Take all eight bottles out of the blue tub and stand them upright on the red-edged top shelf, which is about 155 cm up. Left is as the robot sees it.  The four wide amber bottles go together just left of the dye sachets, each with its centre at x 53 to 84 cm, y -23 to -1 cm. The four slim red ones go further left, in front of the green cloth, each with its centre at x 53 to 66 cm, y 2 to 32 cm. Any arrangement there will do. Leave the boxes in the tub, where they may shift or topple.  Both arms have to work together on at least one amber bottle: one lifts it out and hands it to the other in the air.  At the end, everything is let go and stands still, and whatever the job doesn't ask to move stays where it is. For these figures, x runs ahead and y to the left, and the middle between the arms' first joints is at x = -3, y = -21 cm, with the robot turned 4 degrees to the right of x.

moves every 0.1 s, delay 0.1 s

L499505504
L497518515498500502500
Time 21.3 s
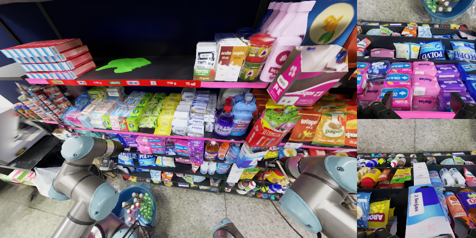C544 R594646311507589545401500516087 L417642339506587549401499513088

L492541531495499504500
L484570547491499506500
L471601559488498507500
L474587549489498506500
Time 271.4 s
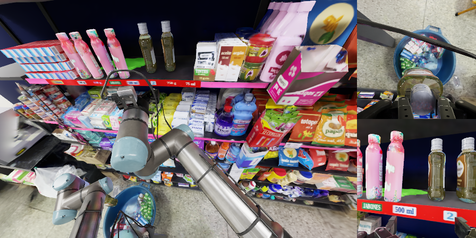C544 R451562354484501599599500516087 L354716295500600500400500508034

R480520464
R490511479
R495505489
R498502494
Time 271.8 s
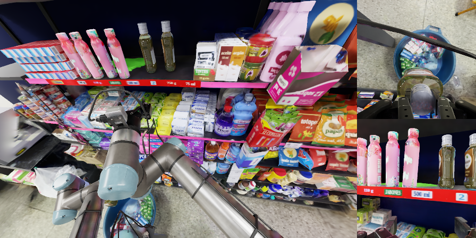C544 R446567346481501598598500519087 L354716295500600500400500508034

R500500497
hold
hold
R501499502
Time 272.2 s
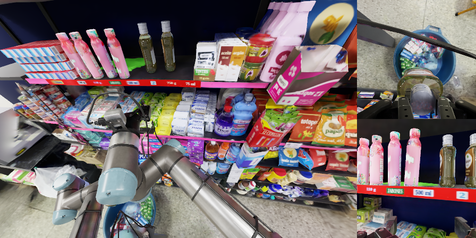C544 R445567344481500598598500519087 L354716295500600500400500508034

R501499502
R501499502
hold
hold
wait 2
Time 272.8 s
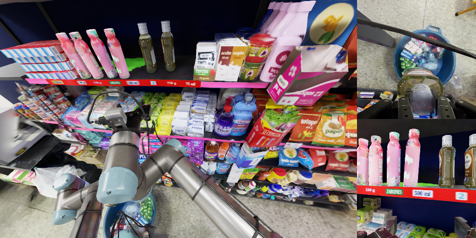C544 R446566345481500598598500519087 L354716295500600500400500508034

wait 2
R494505502
R481516507500497500500
R460534514500492500500
R435557521500486500500
R411582526500480500500
R425572521500483500500
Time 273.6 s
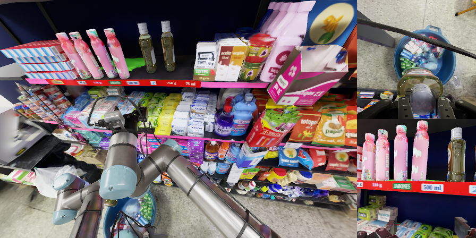C544 R435575349474500597597500526087 L354716295500600500400500508034

R411592520500479500500
R400613517500476500500
R418595512500480500500
R407619506500475500500
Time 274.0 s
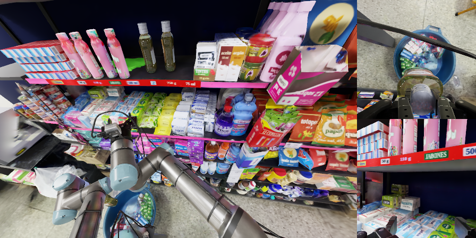C544 R416594354460500591591500540087 L354716295500600500400500508034

R432591501500481500500
R421618493500476500500
R441592492500481500500
R431622481500476500500
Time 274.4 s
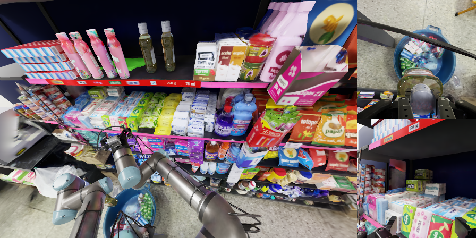C544 R395623355442500581581500558087 L354716295500600500400500508034

R448595483500481500500
R441625469500475500500
R456598474500481500500
R453627458500475499500
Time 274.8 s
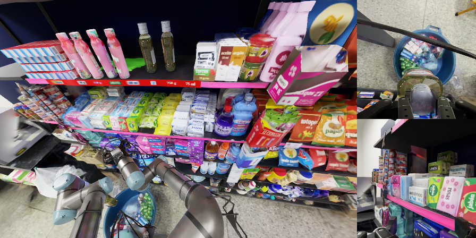C544 R381649350428500569569500572087 L354716295500600500400500508034

R466598465500481499500
R465625447500475499500
R476596457500481500500
R478620439500476500500
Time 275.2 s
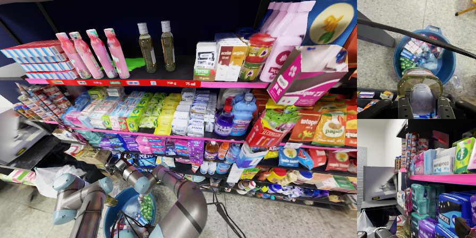C544 R372675340416500555555500584087 L354716295500600500400500508034

R485592451500482500500
R489612434500478500500
R496624420499475500500
R500601432499479500500
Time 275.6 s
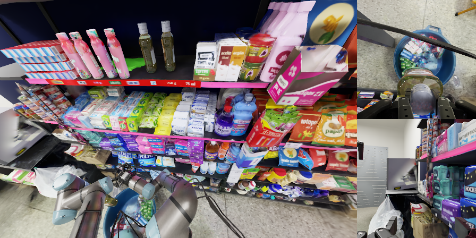C544 R368700327408500540540500592087 L354716295500600500400500508034

R507607423499477500500
R513603420500478500500
R512580436500483500500
R515576436500483500500
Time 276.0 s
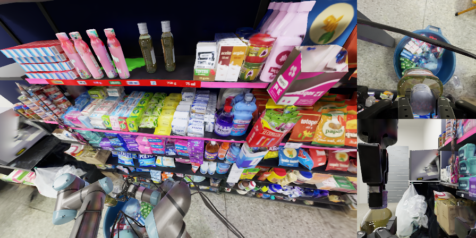C544 R370726309402500522522500598087 L354716295500600500400500508034

R516564442500486500500
R514551453500488499500
R511536466500492499500
R507522479500495499500
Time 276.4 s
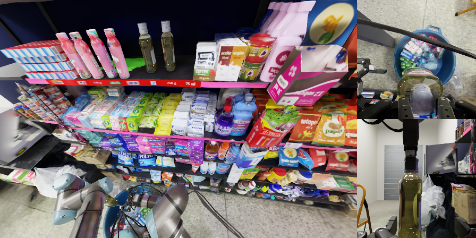C544 R373740297401500511511500599087 L354716295500600500400500508034

R504512488
R502507494
R501504496
R500502497
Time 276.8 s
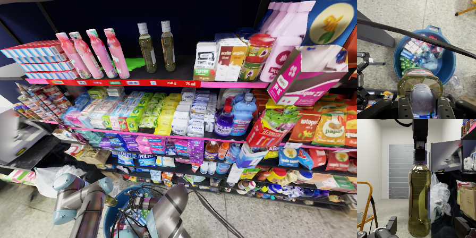C544 R374742294400501509509500600087 L354716295500600500400500508034

R500502498
hold
hold
hold
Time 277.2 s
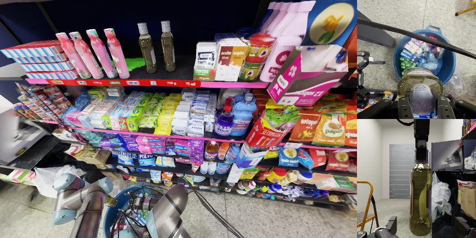C544 R374743293400501508508500600087 L354716295500600500400500508034

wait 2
R494499501
R488499501
R482499502
R479499502
R477500502
R476500502
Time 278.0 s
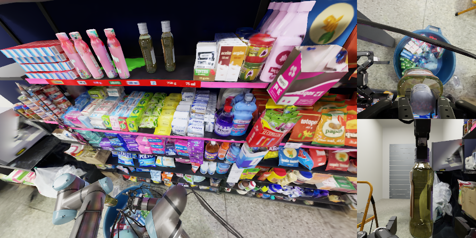C544 R370743294400501508508500600087 L354716295500600500400500508034

R475500501
R481500501
R480500501
R480500501
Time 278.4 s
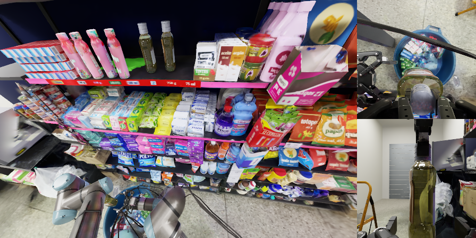C544 R365743294400501508508500600087 L354716295500600500400500508034

R478500502
R477500502
R476500502
R475500501
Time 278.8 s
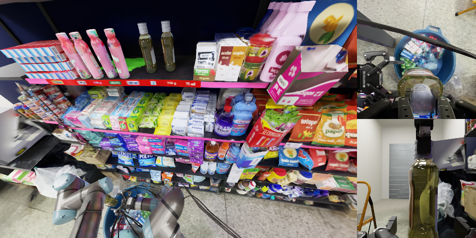C544 R359743294400501508508500600087 L354716295500600500400500508034

R475500501
R481500501
R486500501500500500460
R491500501500500500460
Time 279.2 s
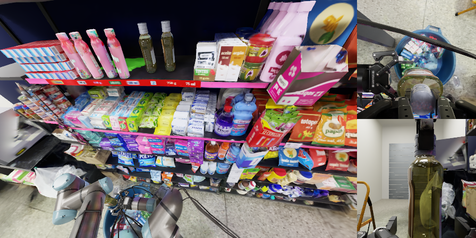C544 R354743294400501508508500600087 L354716295500600500400500508034

R495500501500500500460
R497500501
R498500501500500500460
R499499500500500500460
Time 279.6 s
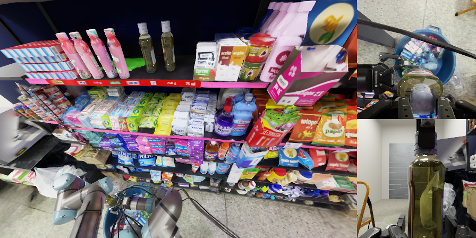C544 R353743294400501508508500600053 L354716295500600500400500508035

R499499500500500500460
R500499500500500500460
R500499500500500500460 L500500500500500500521
L500499500500500500521
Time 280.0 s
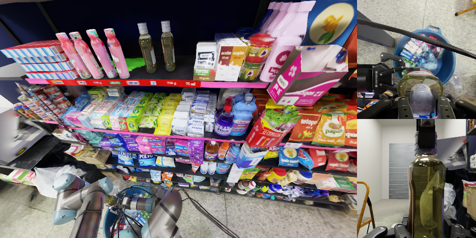C544 R352743294400501508508500600052 L354716295500600500400500508035

L500493500500500500522
L500487500500500500522
L500481500500500500521
L499478499500500500506
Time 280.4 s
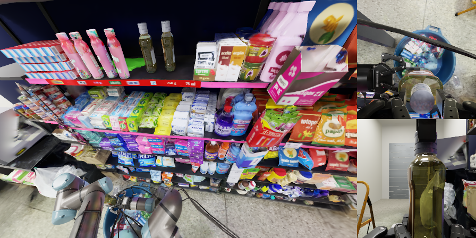C544 R352743294400501508508500600052 L354714295500600500400500508056

L499476499
L499478499
L499478498
L499478497
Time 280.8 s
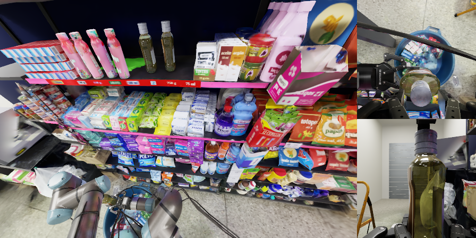C544 R352743294400501508508500600052 L354709295500600500400500508056

L499479496
L499480495
L499481495
L499483496
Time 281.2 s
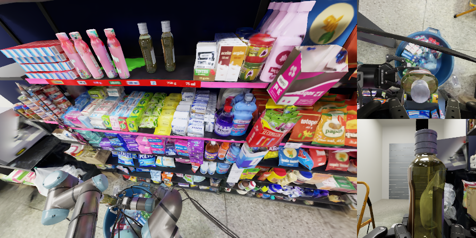C544 R352743294400501508508500600052 L354704294500600500400500508056

L499484496
L499486497
L499489498
R501496500 L499487497
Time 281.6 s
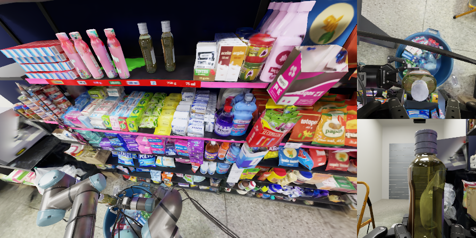C544 R352743294400501508508500600052 L354700293500600500400500508056

R503491500 L499484496
R505486500 L499481494
R506483500 L499478493
R505486499 L499482495
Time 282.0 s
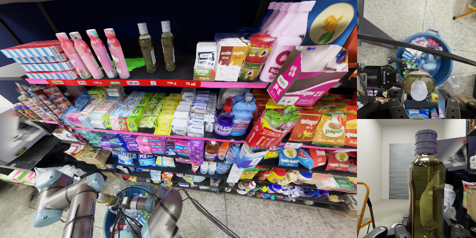C544 R353740295400501508508500600052 L354696292500600500400500508056

R504490499 L499488496
R502494499 L499493498
R501497500 L500496499
R501498500
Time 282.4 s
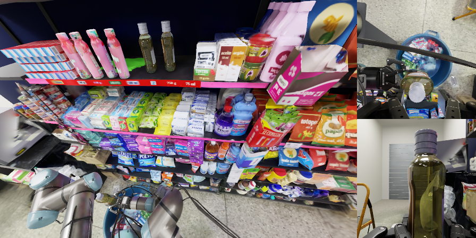C544 R354738294400501508508500600052 L353693291500600500400500508056

hold
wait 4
R498496504500501500490
R495483515500504500490
R489462532500508500490
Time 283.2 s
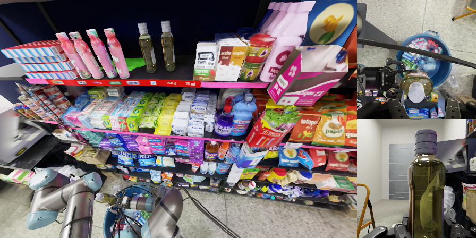C544 R354737295400501508508500600052 L353693291500600500400500508056

R485436553500513500490
R482407573500518501490
R486420562500515500490
R489398573500519500490
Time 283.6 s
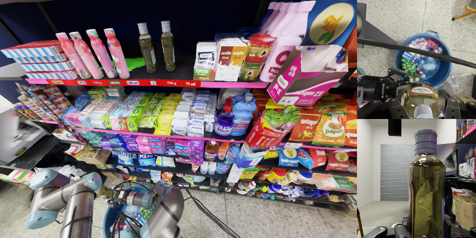C544 R350721308402501519519500598052 L353693291500600500400500508056

R495375582500523500490
R498395567500519500490
R507368577500523500490
R508400556500518500490
